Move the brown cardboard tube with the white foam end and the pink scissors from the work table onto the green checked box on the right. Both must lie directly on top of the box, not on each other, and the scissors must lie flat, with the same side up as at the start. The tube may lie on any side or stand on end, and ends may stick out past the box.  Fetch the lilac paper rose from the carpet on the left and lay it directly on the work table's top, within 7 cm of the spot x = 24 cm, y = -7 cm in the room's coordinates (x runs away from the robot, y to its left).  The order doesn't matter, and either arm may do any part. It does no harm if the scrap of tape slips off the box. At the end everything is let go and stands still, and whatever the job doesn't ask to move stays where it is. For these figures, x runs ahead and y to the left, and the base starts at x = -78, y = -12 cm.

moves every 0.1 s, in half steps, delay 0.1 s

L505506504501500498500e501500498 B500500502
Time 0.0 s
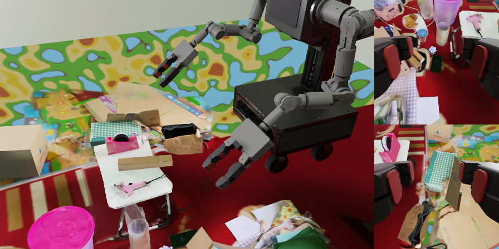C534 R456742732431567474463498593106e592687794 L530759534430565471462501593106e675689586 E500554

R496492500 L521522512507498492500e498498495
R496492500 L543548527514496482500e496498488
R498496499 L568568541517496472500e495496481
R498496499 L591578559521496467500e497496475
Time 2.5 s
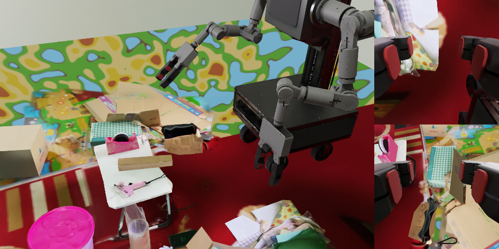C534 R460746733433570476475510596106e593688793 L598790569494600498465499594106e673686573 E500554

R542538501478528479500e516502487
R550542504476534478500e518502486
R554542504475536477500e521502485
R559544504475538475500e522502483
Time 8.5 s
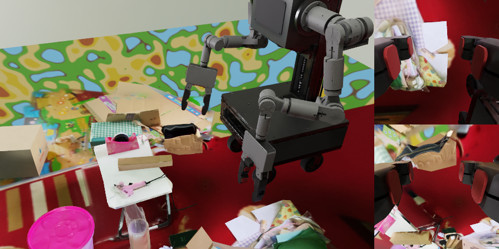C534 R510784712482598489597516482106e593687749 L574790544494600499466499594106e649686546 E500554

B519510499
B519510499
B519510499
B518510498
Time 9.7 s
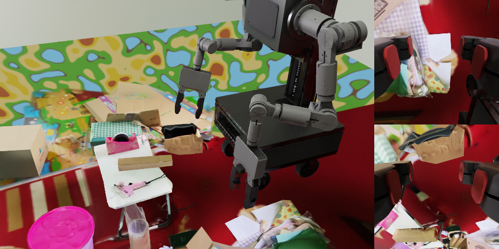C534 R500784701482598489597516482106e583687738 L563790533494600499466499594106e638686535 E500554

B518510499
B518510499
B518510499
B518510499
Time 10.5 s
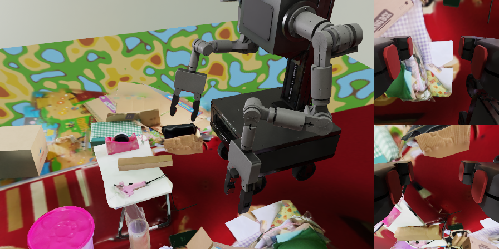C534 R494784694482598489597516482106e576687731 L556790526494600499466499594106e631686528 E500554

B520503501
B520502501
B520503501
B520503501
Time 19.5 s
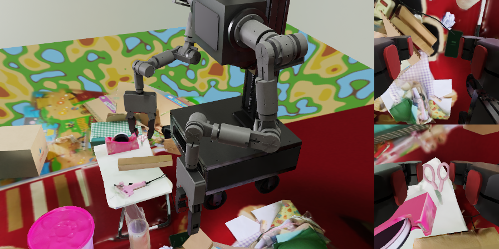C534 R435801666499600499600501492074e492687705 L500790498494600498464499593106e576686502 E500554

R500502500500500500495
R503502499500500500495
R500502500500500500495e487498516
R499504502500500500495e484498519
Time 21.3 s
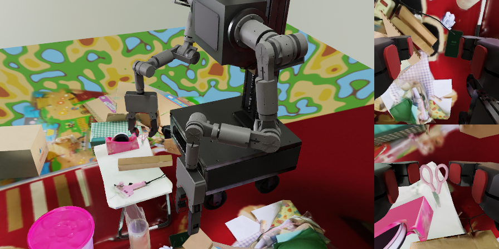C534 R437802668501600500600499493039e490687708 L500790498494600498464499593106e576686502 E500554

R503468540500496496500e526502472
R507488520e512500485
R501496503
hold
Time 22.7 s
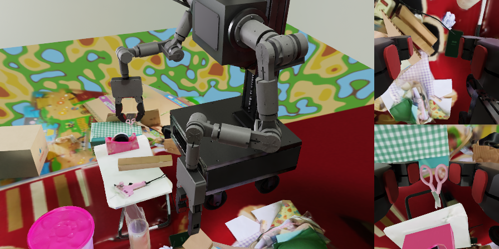C534 R414797701504600497600496503039e476684719 L501790497494600498464499593106e576686502 E500554

hold
hold
R497508503500498500500e497498501
R489530511499494502500e494498504
R484556524499488502500e493496508
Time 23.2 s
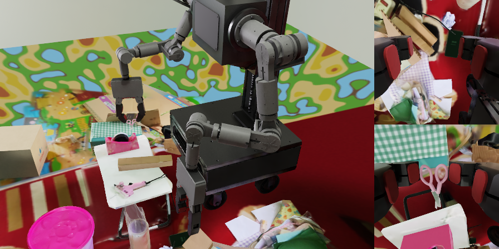C534 R414799701505600497600495505039e476684720 L501790497494600498464499593106e576686502 E500554

R481574538500484504500e489494511
R483582549500484504500e488494513
R486582557502484505500e488494514
R491572559502484505500e490494513
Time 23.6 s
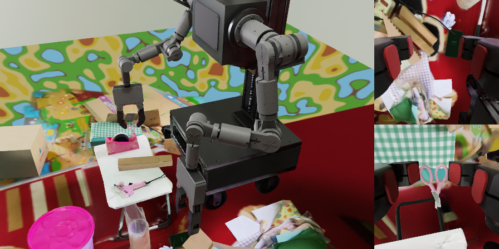C534 R412813708503600498599497515039e474683721 L501790497494600498464499593106e576686502 E500554

R495556550502488505500e494496510
R498534532501494503500e495498507
R497512512e497498503
hold
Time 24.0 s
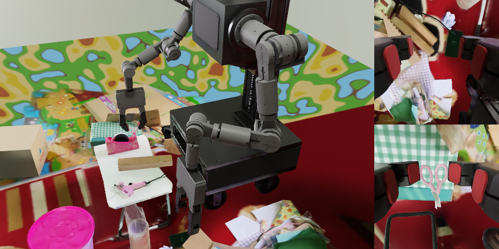C534 R413825719501600500597499524039e472682723 L501790497494600498464499593106e576686502 E500554

hold
hold
hold
R499498502500500500540
R500496500500500500540
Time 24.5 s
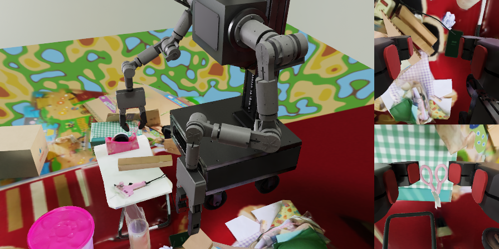C534 R413825719502600500597499524044e472682723 L501790497494600498464499593106e576686502 E500554

R500494500500500500540
R500492500500500500535
R502488501500500500524
R500486500
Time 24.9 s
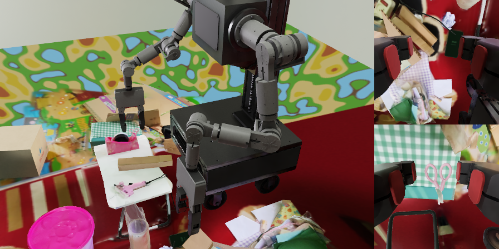C534 R410823718500600499597500524105e472682724 L501790497494600498464499593106e576686502 E500554

R502484501
R501482503
R502488501
R502496501
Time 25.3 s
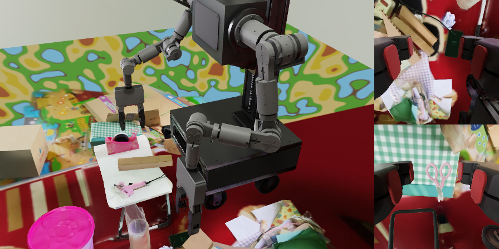C534 R410820718500600499597500524106e474682725 L501790497494600498464499593106e576686502 E500554

hold
hold
R492488482500496500500e500500496
R474456431499490502500e490496483
R456412368498480506500e478492468
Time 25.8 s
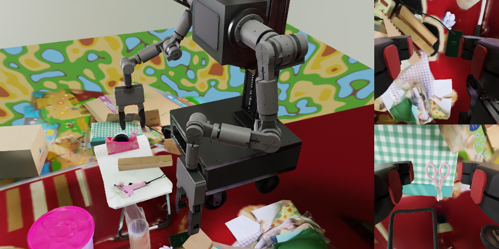C534 R411818717501600500597499526106e473682724 L501790497494600498464499593106e576686502 E500554

R455372314495470507500e470486451
R476346290498464506500e462480440
R508334296502460507500e459474434
R534340322505458509500e465474437
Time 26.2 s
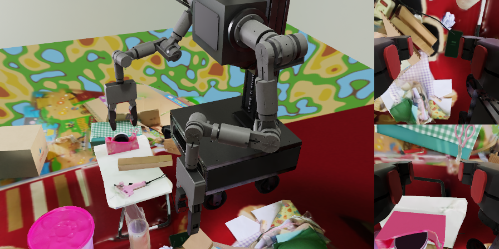C534 R403791679497600498589504546106e467679715 L500790498494600498464499593106e575686502 E500554

R550362365507462509500e471474443
R549392410509470510500e479478455
R534436453506480507500e488486471
R513476484504492502500e494494487
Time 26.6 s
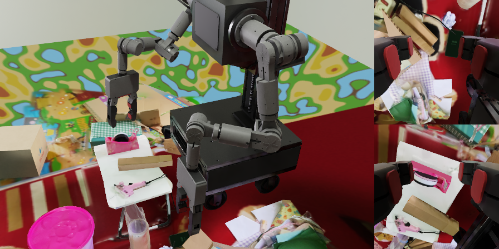C534 R411764650489599499573508567106e461675703 L501790497494600498463499593106e576686502 E500554

R503496499
hold
hold
hold
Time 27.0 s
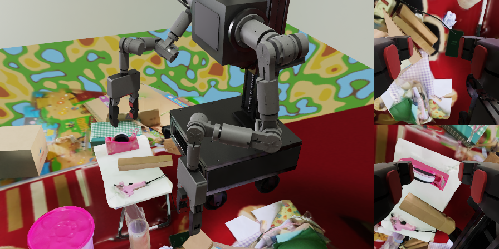C534 R413763650490600502572506569106e461674702 L502790497494600498463499593106e577686502 E500554

R509506489500494500500e503502497
R530520458502478501500e511504483
R556536421505456504500e523504464
R585546388507438505500e533504446
R606550371506428507500e541504437
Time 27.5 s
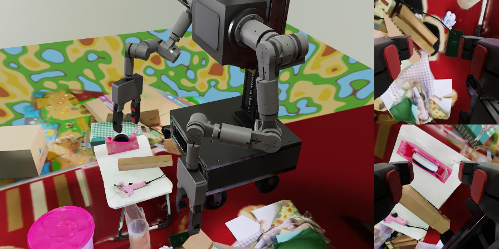C534 R419767639487599501555506583106e464675697 L501790497494600498463499593106e576686502 E500554

R620546363503424508500e547502437
R624538369503426508500e549498438
R615528382501434509500e545496443
R591518408499448508500e537496457
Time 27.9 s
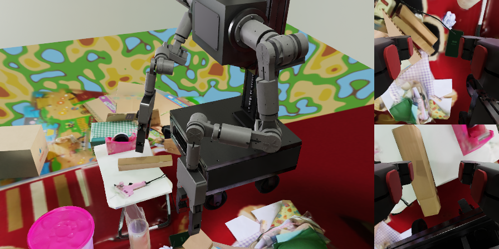C534 R444776611483598496505505600106e473675685 L501790497494600498463499593106e576686502 E500554

R557508445500468504500e524496473
R522502479499488502500e510496487
R503500497
hold
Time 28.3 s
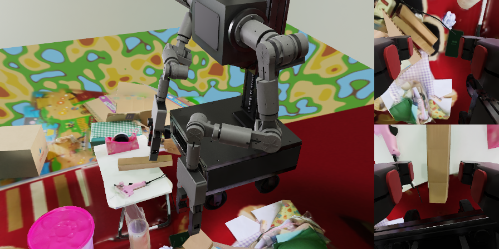C534 R455778601481598491484506599106e477674679 L501790497494600498463499593106e576686502 E500554

hold
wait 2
R506510496503498499500e495492491
R519532486503494497500e485482479
R526558485505492498500e475470471
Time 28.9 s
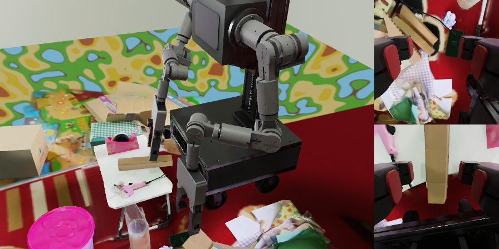C534 R456781601482598493483504598106e476673678 L501790497494600498463499593106e576686502 E500554

R509574493504494500500e471462465
R478574511506500502500e470462466
R455558514505506504500e479464468
R457534511503506503500e487476478
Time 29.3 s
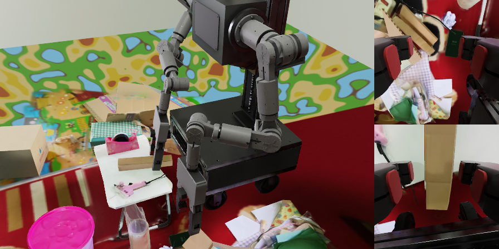C534 R456795601482598496481501598106e472667672 L501790497494600498463499593106e576686502 E500554

R480510503e495490491
hold
hold
hold
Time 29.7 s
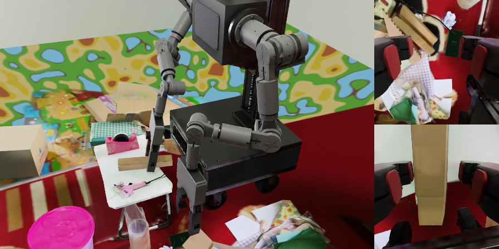C534 R450798603480598498484499599106e470664670 L501790497494600498463499593106e576686502 E500554

hold
R500500500500500500495
R500500500500500500495
R500500500500500500489
R500500500500500500489
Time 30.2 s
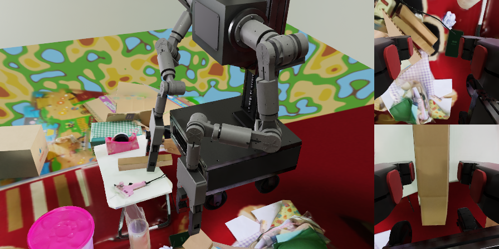C534 R450798603480598498484499599093e470664670 L501790497494600498463499593106e576686502 E500554

R500500500500500500489
R500500500500500500489
R500500500500500500489
R500500500500500500489
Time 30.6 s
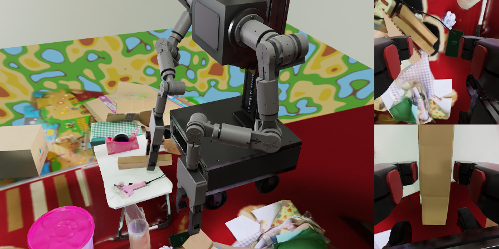C534 R451798603480598497484499599066e470664670 L501790497494600498463499593106e576686502 E500554

R500500500500500500489
R500500500500500500489
R500500500500500500489
R500500500500500500489
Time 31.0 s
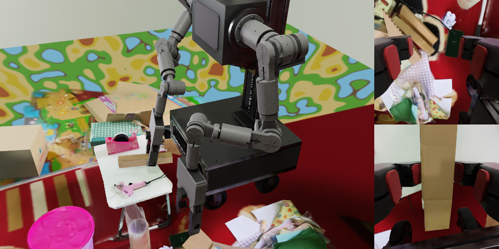C534 R451798603480598497483499599040e470664670 L501790497494600498463499593106e576686502 E500554

R500500500500500500489
R500500500500500500489
R500498500500500500492
R500500500500500500493
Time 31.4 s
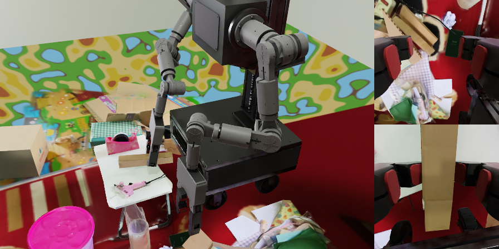C534 R451798603480598497483499599025e470664670 L501790497494600498463499593106e576686502 E500554

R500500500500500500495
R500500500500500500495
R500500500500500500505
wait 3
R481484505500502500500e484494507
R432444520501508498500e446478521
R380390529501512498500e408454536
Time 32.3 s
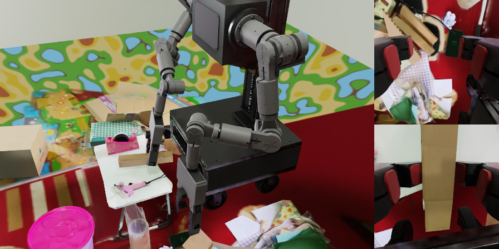C534 R451797603481598497484500599025e469664670 L501790497494600498463499593106e576686502 E500554

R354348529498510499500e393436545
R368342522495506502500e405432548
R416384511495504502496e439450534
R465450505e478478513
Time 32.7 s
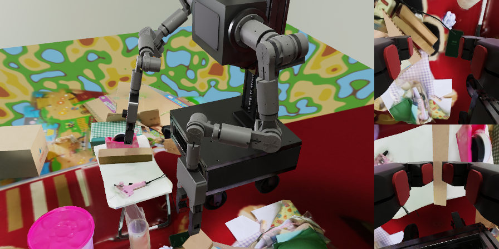C534 R424769608481598497491501600006e449653680 L501790497494600498463499593106e576686502 E500554

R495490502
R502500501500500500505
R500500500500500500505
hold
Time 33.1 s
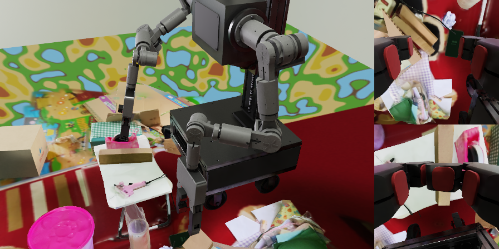C534 R419763608480598496492503600001e446650681 L501790497494600498463499593106e576686502 E500554

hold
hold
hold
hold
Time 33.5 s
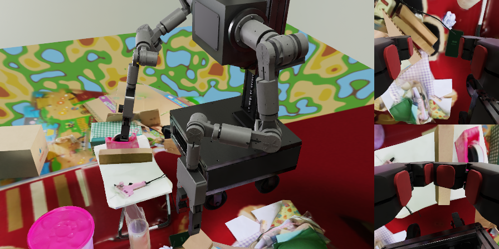C534 R419763608480598496492503600002e446650681 L501790497494600498463499593106e576686502 E500554

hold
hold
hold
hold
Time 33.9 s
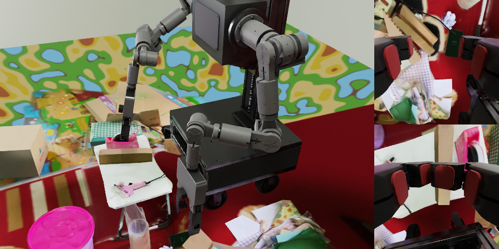C534 R420763608480598496491503600001e446650681 L501790497494600498463499593106e576686502 E500554

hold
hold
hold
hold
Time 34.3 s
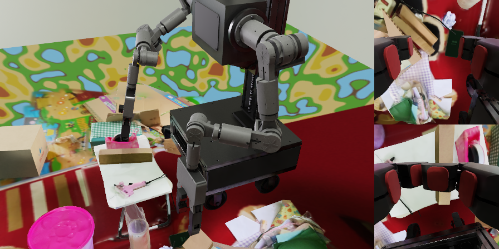C534 R420762607481598495491503600001e446650681 L501790497494600498463499593106e576686502 E500554

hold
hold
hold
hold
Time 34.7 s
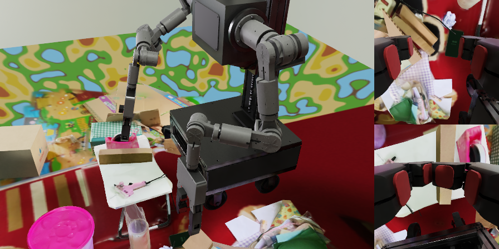C534 R420762607481598495491503600002e446650681 L501790497494600498463499593106e576686502 E500554

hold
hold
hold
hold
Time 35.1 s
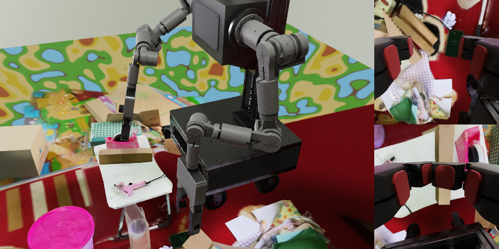C534 R420762607480598495491503600001e446650681 L501790497494600498463499593106e576686502 E500554

hold
hold
hold
hold
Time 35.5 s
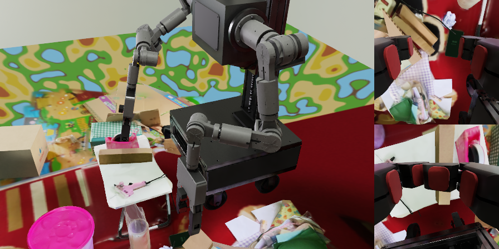C534 R420762607481598495491503600001e446650681 L501790497494600498463499593106e576686502 E500554

hold
hold
hold
hold
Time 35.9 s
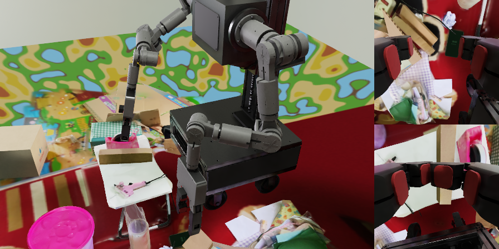C534 R420762607481598495491503600002e446650681 L501790497494600498463499593106e576686502 E500554

hold
hold
hold
hold
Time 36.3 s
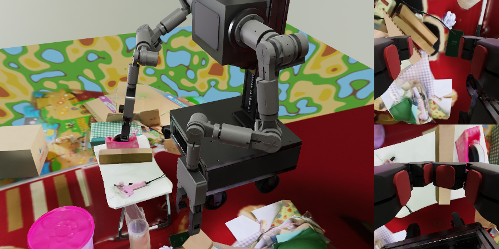C534 R420762607480598495491503600001e446650681 L501790497494600498463499593106e576686502 E500554

hold
hold
hold
hold
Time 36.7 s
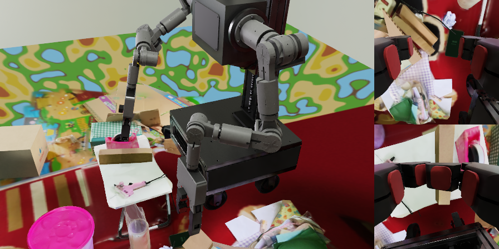C534 R420762607481598495491503600001e446650681 L501790497494600498463499593106e576686502 E500554

hold
hold
hold
hold
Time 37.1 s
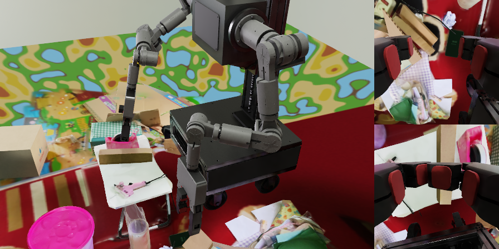C534 R420762607481598495491503600001e446650681 L501790497494600498463499593106e577686502 E500554

hold
hold
hold
hold
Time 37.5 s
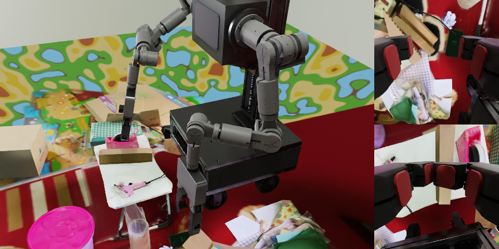C534 R420762607481598495491503600001e446650681 L501790497494600498463499593106e577686502 E500554

hold
hold
hold
hold
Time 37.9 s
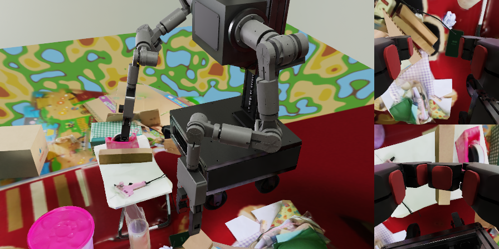C534 R420762607481598495491503600000e446650681 L501790497494600498463499593106e577686502 E500554

hold
hold
hold
hold
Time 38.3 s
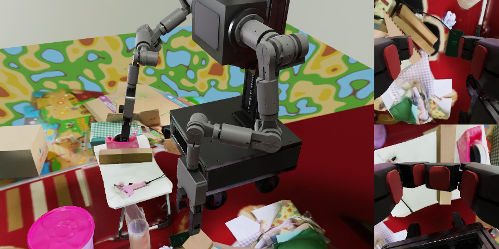C534 R420762607481598495491503600001e446650681 L501790497494600498463499593106e577686502 E500554

hold
hold
hold
hold
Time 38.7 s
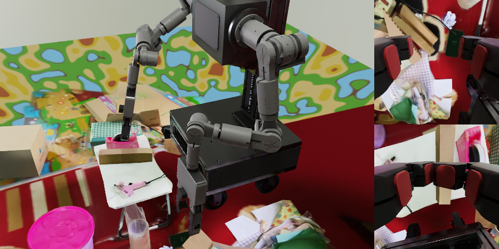C534 R420762607481598495491503600001e446650681 L501790497494600498463499593106e577686502 E500554

hold
hold
hold
hold
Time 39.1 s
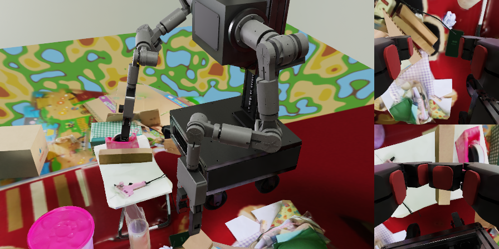C534 R420762607481598495491503600000e446650681 L501790497494600498463499593106e577686502 E500554

hold
hold
hold
hold
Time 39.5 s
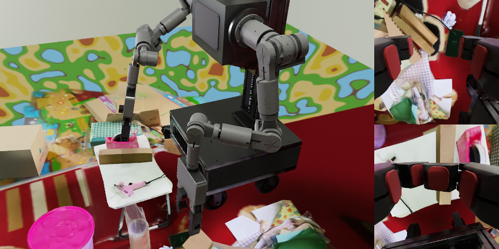C534 R420762607481598495491503600001e446650681 L501790497494600498463499593106e577686502 E500554

hold
hold
hold
hold
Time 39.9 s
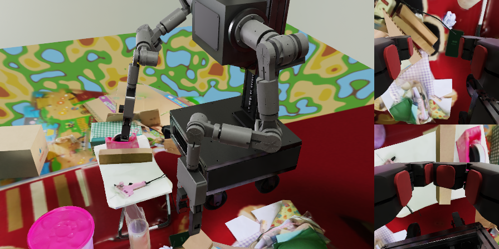C534 R420762607481598495491503600002e446650681 L501790497494600498463499593106e577686502 E500554

hold
hold
R500500500500500500540
R500500500500500500540
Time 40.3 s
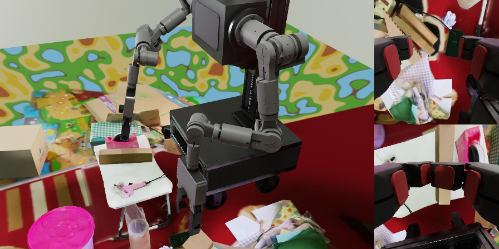C534 R420762607480598495491503600001e446650681 L501790497494600498463499593106e577686502 E500554

R500500500500500500540
R500500500500500500540
R500500500500500500540
R500500500500500500534
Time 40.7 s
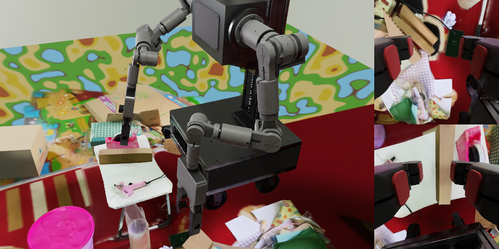C534 R420762607481598495491503600074e446650681 L501790497494600498463499593106e577686502 E500554

R500500500500500500538
R500500500500500500512
hold
hold
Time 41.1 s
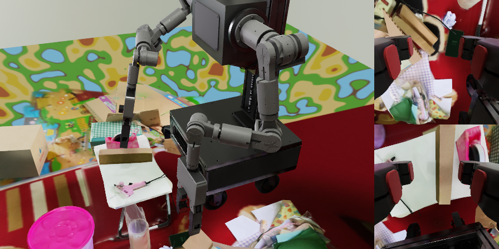C534 R420762607481598495491503600106e447651681 L501790497494600498463499593106e577686502 E500554

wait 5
R520550508502502501500e519522497
R563638521504502500500e555562492
R582654527504500500500e565570494
R551578512e536536495
R513518505
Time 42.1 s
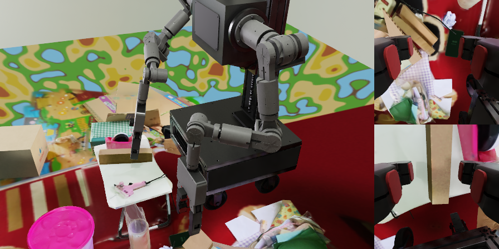C534 R430785613481598499492499600106e454660681 L501790497494600498463499593106e577686502 E500554

R497498497
hold
hold
R496510498
R494518498
